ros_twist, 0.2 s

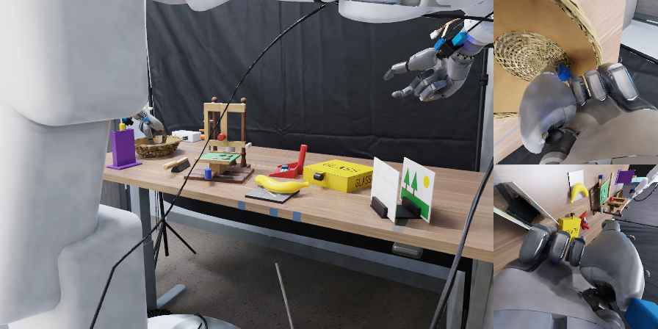R 407 -466 312, -8 91 -41, -69 25 68, 51, tips -50 -136 237, -49 -196 237, -20 -146 137, 1 -147 132, 19 -153 122. L 661 531 28, 11 9 -99, 98 15 13, 22, tips -32 154 231, -33 186 233, -8 146 136, 12 148 131, 31 154 121. Camera -554 -615 336, 85 48 -23, 50 -87 1

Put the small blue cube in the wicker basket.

right_twist: {linear: {x: 0.000, y: 0.000, z: 0.000}, angular: {x: 0.00, y: 0.00, z: 0.00}}
right_gripper: {position: 0.050}
right_thumb: {thumb_x: 0.000, thumb_y: 0.000, thumb_z: 0.000}
right_index: {index_x: 0.000, index_y: 0.000, index_z: 0.000}
right_middle: {middle_x: 0.000, middle_y: 0.000, middle_z: 0.000}
right_ring: {ring_x: 0.000, ring_y: 0.000, ring_z: 0.000}
right_little: {little_x: 0.000, little_y: 0.000, little_z: 0.000}
left_twist: {linear: {x: 0.000, y: -0.004, z: -0.003}, angular: {x: 0.00, y: 0.00, z: 0.00}}
left_gripper: {position: 0.029}
left_thumb: {thumb_x: 0.000, thumb_y: 0.000, thumb_z: 0.000}
left_index: {index_x: 0.000, index_y: 0.000, index_z: 0.000}
left_middle: {middle_x: 0.000, middle_y: 0.000, middle_z: 0.000}
left_ring: {ring_x: 0.000, ring_y: 0.000, ring_z: 0.000}
left_little: {little_x: 0.000, little_y: 0.000, little_z: 0.000}
